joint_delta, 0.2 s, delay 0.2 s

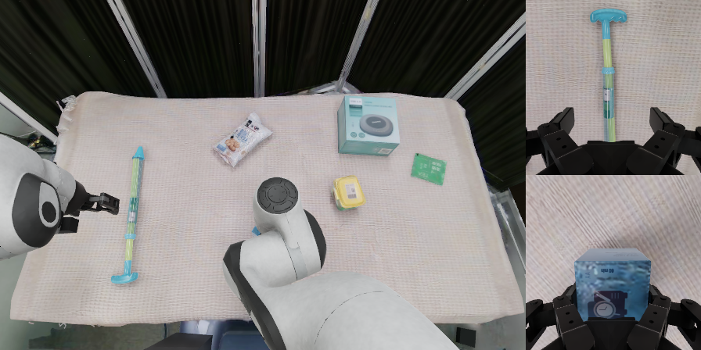R joints 58 9 -27 -144 8 151 102, 396 -14 83, -1 -1 -100, -85 53 0, 66. L joints 28 -12 -6 -148 -1 136 151, 395 413 191, 0 0 -100, -12 99 0, 85. Camera 254 2 867, 36 3 -93, 7 -100 0

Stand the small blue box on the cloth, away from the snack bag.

R510492501451502554534460 L496479499491491489496500
